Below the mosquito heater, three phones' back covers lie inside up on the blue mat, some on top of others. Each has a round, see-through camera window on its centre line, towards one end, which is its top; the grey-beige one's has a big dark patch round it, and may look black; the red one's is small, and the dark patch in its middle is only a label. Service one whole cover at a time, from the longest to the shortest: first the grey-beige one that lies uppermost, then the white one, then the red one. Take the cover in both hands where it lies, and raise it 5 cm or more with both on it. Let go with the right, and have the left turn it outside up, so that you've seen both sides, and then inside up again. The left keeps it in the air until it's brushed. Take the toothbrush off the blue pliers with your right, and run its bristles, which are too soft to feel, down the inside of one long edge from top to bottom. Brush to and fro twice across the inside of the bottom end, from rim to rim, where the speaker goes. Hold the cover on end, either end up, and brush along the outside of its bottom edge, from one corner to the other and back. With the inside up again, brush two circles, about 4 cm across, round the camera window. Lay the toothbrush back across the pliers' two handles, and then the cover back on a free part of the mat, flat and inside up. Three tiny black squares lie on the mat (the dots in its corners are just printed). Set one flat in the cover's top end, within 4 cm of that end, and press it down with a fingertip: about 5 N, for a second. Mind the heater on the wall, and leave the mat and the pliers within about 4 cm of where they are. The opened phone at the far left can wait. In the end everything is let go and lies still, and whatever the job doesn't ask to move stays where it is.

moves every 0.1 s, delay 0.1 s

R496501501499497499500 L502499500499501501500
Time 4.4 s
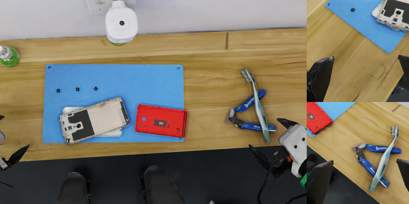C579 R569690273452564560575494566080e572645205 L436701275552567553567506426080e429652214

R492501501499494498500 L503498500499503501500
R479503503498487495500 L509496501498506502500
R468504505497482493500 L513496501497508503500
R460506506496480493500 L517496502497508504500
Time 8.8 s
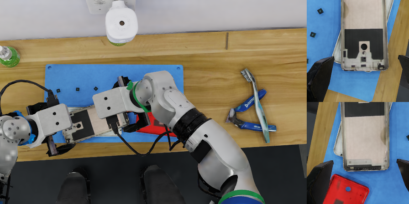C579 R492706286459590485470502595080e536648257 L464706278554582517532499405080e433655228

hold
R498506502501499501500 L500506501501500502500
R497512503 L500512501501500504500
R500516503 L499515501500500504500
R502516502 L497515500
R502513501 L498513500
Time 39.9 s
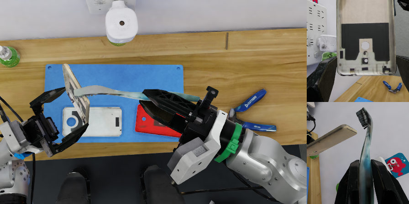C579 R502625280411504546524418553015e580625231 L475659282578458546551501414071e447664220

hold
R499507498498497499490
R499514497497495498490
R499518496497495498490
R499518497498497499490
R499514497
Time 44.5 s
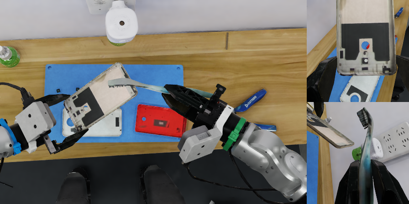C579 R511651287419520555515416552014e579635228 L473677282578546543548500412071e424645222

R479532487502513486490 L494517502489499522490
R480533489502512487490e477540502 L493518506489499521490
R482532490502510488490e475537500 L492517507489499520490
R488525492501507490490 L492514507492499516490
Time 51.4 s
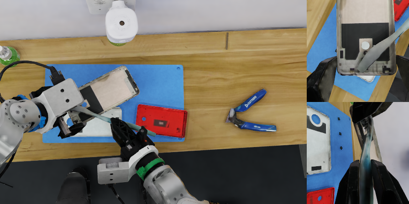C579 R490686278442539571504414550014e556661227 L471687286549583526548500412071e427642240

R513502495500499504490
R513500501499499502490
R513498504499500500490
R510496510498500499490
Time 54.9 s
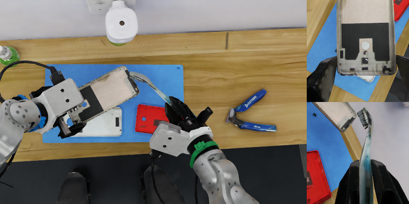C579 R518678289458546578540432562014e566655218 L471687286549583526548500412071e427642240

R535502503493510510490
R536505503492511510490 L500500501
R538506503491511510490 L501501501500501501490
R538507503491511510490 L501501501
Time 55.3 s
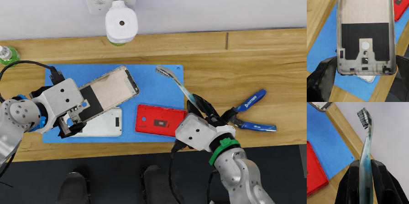C579 R530679290463548580555442560014e568652214 L471687286549583527548500412071e427642240

R539508503492511510490 L502503501501502501490
R541511503492512511490 L503505502501503501490
R539511502492511510490 L504504503501503501490
R539513502492512511490 L504505504501504501490
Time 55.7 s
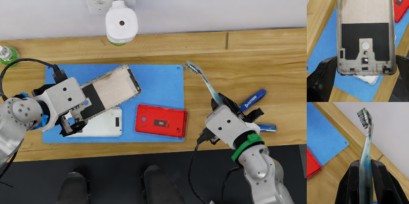C579 R543681291468551580568454557014e569651211 L472687287549583527546502411071e427642241

R539516501491513511490 L505505504501504501490
R538517501491512511490 L504505504501503501490
R536519501491512511490 L505505504500503501490
R536521502492513511490 L506506505501504501490
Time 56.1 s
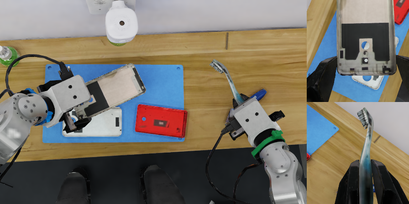C579 R555687292473556578579467551014e569651211 L474689289550583526542503409071e429643243

R533520502493512510490 L506505505501504502490
R531525501493513511490 L505506505501503502490
R530529500492513511490 L506506506501503501490
R527528499492512511490 L505506505500503501490
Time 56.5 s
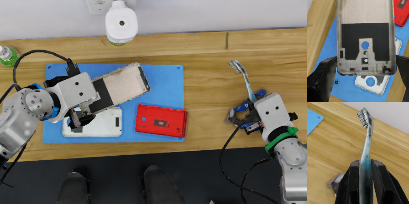C579 R565694293477560577589480542014e568653215 L476690291550583525538505408071e431644245

R525530499492512510490 L506506507501504501490
R522534498493513510490 L508506507501504502490
R515531498495509507490 L509508508501504502490
R509524496497505504490 L508508508501504502490
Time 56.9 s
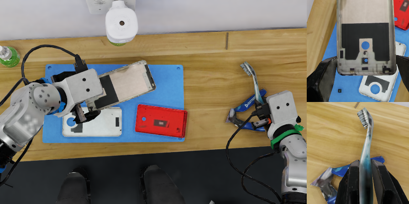C579 R572704294480564575595493531014e566655221 L479691294551583524535506406071e434644248

R505517496 L507509509502504502490
R504514496 L508509509502504501490
R503510497 L508510508502505501490
R503508497 L507510508501505502490
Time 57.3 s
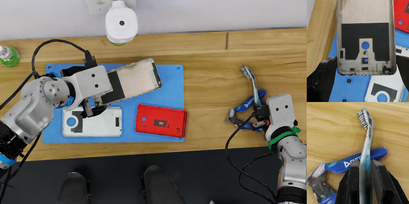C579 R573710294481564574596496528014e564656224 L482694297551582524530509405071e437646250

R502505498 L507511508501504502490
R502502498 L507511508502504502490
R502502498500501501517 L506512507502504502490
R501502498499501501517 L506512507502505502490
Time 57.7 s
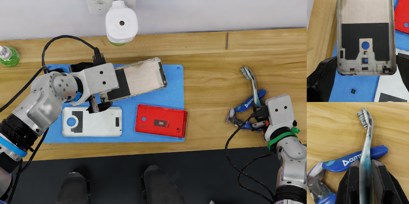C579 R574711294481564574596496528015e564656225 L485698300552582523526510404071e442647253

R502502498499501500514 L505513506502505501490
L504514506502505501490
R502491496 L503513505501504502490
R503483493 L503513504501504502490
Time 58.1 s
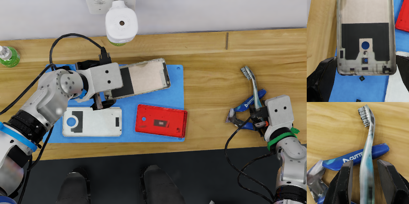C579 R573712293481565574596496529030e564656224 L487702302553582522521512403071e446648255

R501473488497493500500 L502510502501503502490
R500469488495487500500 L500506501
R498477491496488501500 L500502501
R496484489495490501500
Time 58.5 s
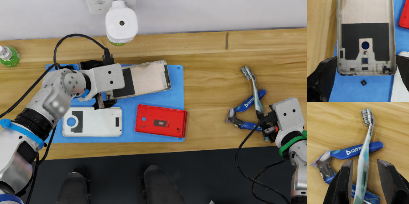C579 R575704289475569568592496538030e569652219 L488705303552583521519513403071e449648256

R498487486495490501500
R500486485495490500500
R499488489497492500500
R500490491497493500500
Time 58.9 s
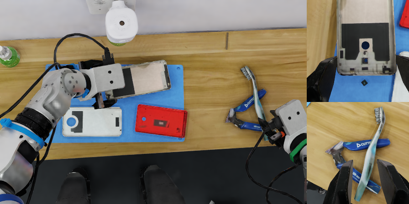C579 R574700284467573560586498550030e573648217 L488705303552583521518513403071e449648256

R501492492497494500500
R502493493497494500500
R501493493498494500500
R502493493498494500500
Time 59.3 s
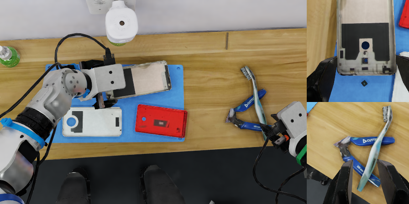C579 R573697281462575554582500558030e575645216 L488705303552583521518513402071e449648256

R502496494498496500500
R502496496498497500500
R503497497498498500500
R504497498
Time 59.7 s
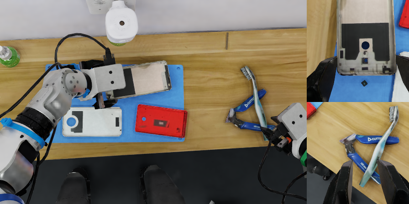C579 R573696279458577549578502563030e576643217 L488705303552583521518513402071e449648256

R503498500
R503498501
R503498501
R504497501
R503498501
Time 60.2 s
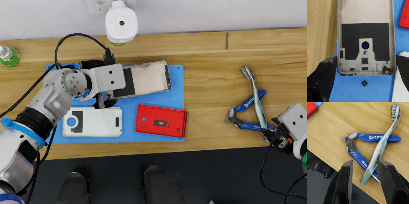C579 R573696279458577548577503564030e576643217 L488705303552583521518513402071e449648256

R502498501
hold
hold
hold
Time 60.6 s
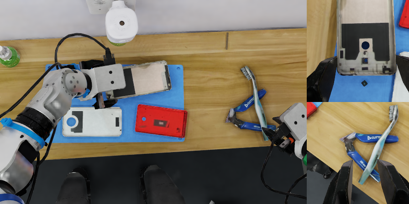C579 R574695279458577548577502563030e576643217 L488705303552583521518513402071e449648256

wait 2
L500506501500500499490
L501512502500500498490
L500515502
L497514502
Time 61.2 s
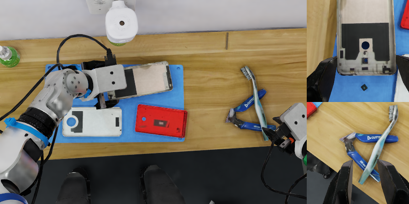C579 R574695279458577548577502563030e576643217 L489708303553582521517513402071e451649256

L496512501
L496510500
L496507500
L497505500
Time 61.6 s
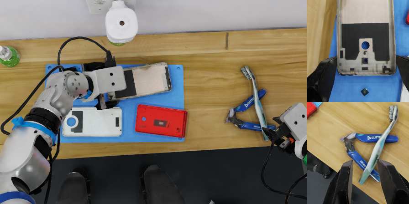C579 R574695279458577548577502563030e576643217 L489711303554582521518513403071e456649257

L499503500
L499502500
L499501500500500500514
L499500500500500500507
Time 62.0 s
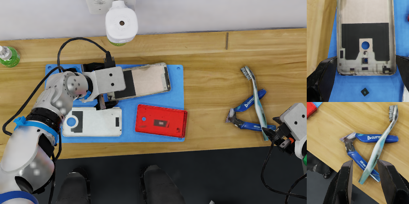C579 R574695279458577548577502563030e576643217 L489712304554582521518513403071e457649257

L500500499500500500505
hold
hold
L498502499
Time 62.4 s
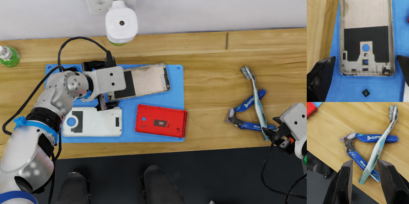C579 R574695279458577548577502563030e576643217 L489712304554581521518514403077e456649257

L497493498
L495484498
L499477493499493498460
L502477490498485496460
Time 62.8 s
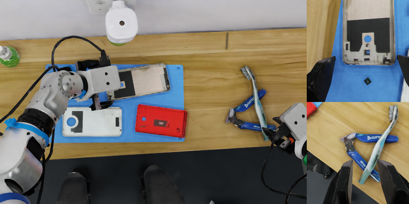C579 R574695279458577548577502563030e576643217 L485710303551583523519515403070e451649256

L498480491498479495460
L496481495498477495476
L490485500498476495489
L486488503499476496500
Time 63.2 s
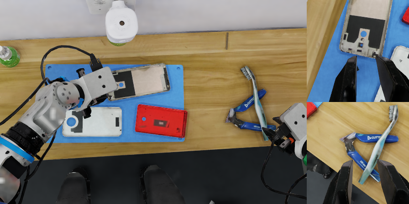C579 R574695279458577548577502563030e576643217 L483705300547582531542510410022e443651250

L483492505499476496500
L482495505499476497500
L481498505498476497500
L482500504498476496500
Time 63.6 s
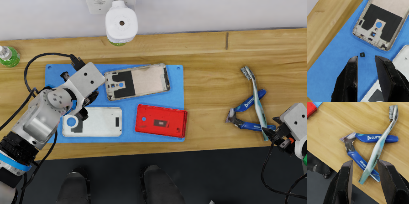C579 R574695279458577548577502563030e576643217 L476704301538582542566508425021e441653246

L482503503498476496500
L484504503499478496500
L489502502500484497500
L490502502499486498500
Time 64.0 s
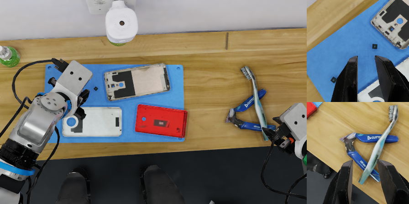C579 R574695279458577548577502563030e576643217 L471706301528582549583504445021e443656242

L492504500499487498500
L493505500499488498500
L492506499499488498500
L493505500499488498500
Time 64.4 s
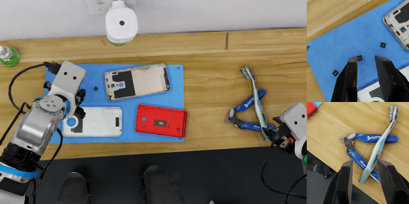C579 R574695279458577548577502563030e576643217 L468707301522583552591502458021e445658241

L494506499499487498500
L495504499499491499500
L497502499499495499500
hold
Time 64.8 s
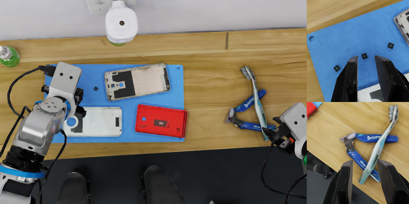C579 R574695279458577548577502563030e576643217 L466709301516583553595501469021e447659240

hold
hold
hold
hold
hold
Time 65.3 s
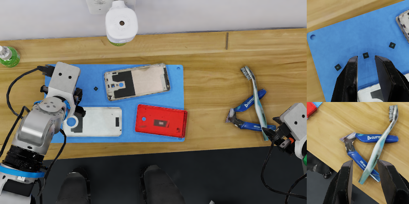C579 R574695279458577548577502563030e576643217 L466709301516583553595501470021e447660240

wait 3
L502505502
L502511504500499499500
L501514503
L499513502
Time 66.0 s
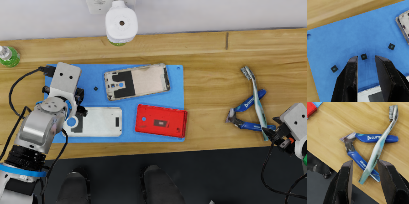C579 R574695279458577548577502563030e576643217 L467711302517583553596499472021e448660240

L499510501
L499509502
L499506502
L499504501
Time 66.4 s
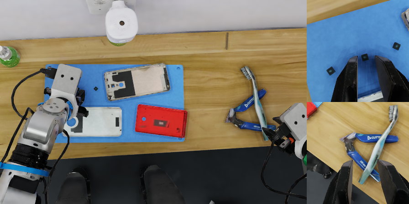C579 R574695279458577548577502563030e576643217 L467714302517583553596498472021e449660240

L499504499
L499504499
L499504498499501502480
L499504498499501502480
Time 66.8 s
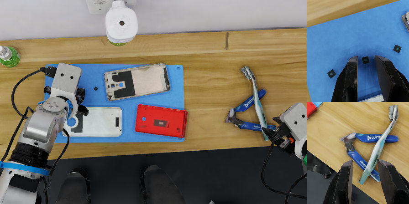C579 R574695279458577548577502563030e576643217 L467714303517582554596499472015e449660241

L502505496499501500492
L502504496499501500494
L501504497499501500494
L501504497499501501494
L501497497
L501491497
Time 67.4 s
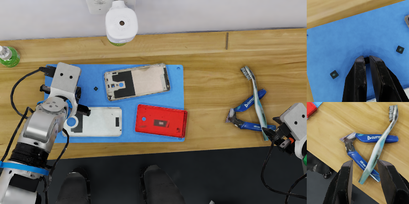C579 R574695279458577548577502563030e576643217 L466714303516582555596499472007e449660241

L515484496499505501494
L526479500501508502494
L530480500501510503494
L533487499501510502494
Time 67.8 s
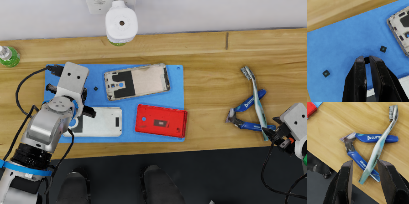C579 R574695279458577548577502563030e576643217 L472710302518583553594501466007e450660241

L529495499501508502494
L526499499501507502494
L519500500502506503494
L513500501502504503494
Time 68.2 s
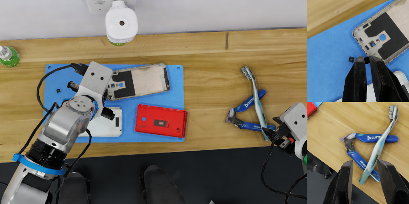C579 R574695279458577548577502563030e576643217 L483708301523583551590501457007e454660243

L510500502501503503494
L508500503502503502494
L506502502501503502494
L507503502502503502494
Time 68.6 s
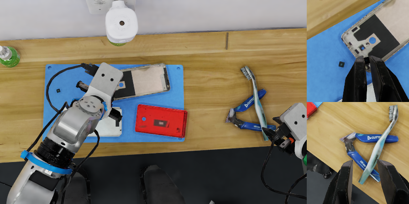C579 R574695279458577548577502563030e576643217 L487708301524583550589503454007e456660244

L507503502501503502494
L508502502502504502494
L505502502501503502494
L503500502
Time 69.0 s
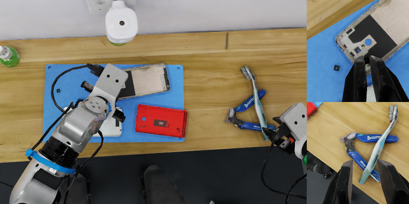C579 R574695279458577548577502563030e576643217 L489710300524583550587504451007e457660245

L501499503
L500498503
L500499502
L500498502
L500499502
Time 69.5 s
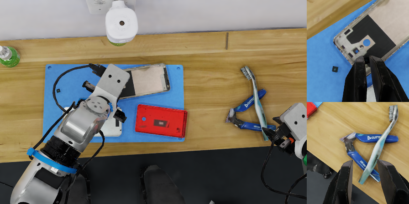C579 R574695279458577548577502563030e576643217 L489710301524584550587505450007e458660245

hold
hold
hold
hold
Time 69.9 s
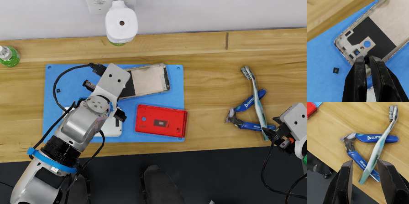C579 R574695279458577548577502563030e576643217 L489710301524583550586505450007e458660245

L502503502
L503506503501500500494
L503508503
L503506502
L502506501
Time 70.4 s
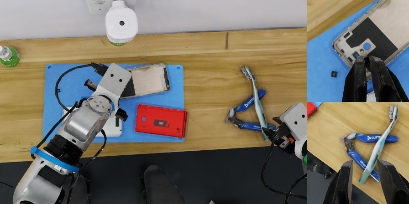C579 R574695279458577548577502563030e576643217 L490712302523583551587506450007e459660246

L501507501
L500506500
L500504500
L501503500
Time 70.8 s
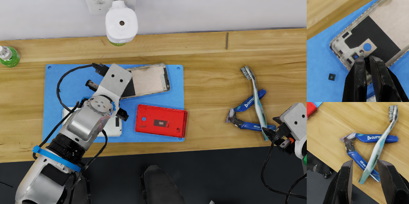C579 R574695279458577548577502563030e576643217 L490713302523583551587506450007e460659246

L501503499
L501501500
hold
hold
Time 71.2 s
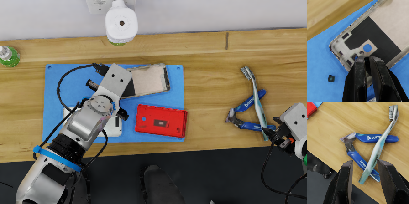C579 R574695279458577548577502563030e576643217 L490714303524583551587506450007e460659246

L500501498500501500514
L500501499500500500511
L501501499500500499507
L499501498
hold
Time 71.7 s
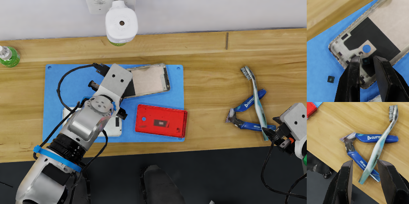C579 R574695279458577548577502563030e576643217 L491714303524582552586506450017e460659246

hold
hold
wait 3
L499496500
L499492500
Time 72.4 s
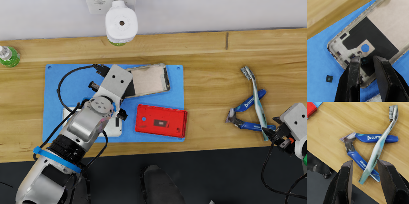C579 R574695279458577548577502563030e576643217 L491714302524582551586506450017e460660246

L499492502
L499492504
L498497504
L498498505
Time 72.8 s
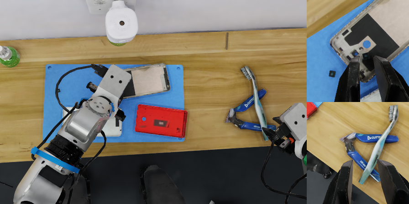C579 R574695279458577548577502563030e576643217 L489713301523583550586506450017e459660245

L500499504
L500499504
L501498504
L501498503
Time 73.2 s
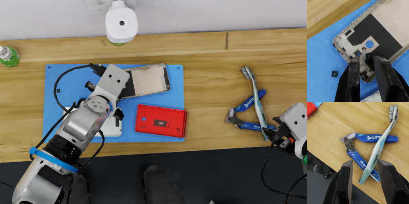C579 R574695279458577548577502563030e576643217 L489713302524583550586506450017e458660245

L501497504
L502497504
L501497503
L500498502
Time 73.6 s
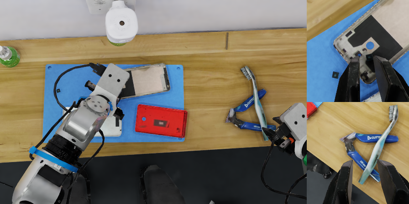C579 R574695279458577548577502563030e576643217 L489713302524583551586506450017e458659246

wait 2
L501500501500500500493
L501500501500500500493
L500502501
L501503500
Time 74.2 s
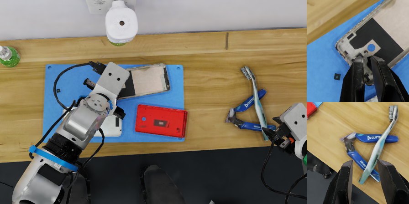C579 R574695279458577548577502563030e576643217 L489712303524582552586506450010e459659246

L501503500
L501502500
L501503499
L501505499
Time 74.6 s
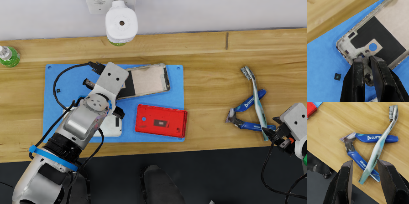C579 R574695279458577548577502563030e576643217 L489713303524582551587506451010e459659246

L502504499
L501503498
L500503497
L500503497
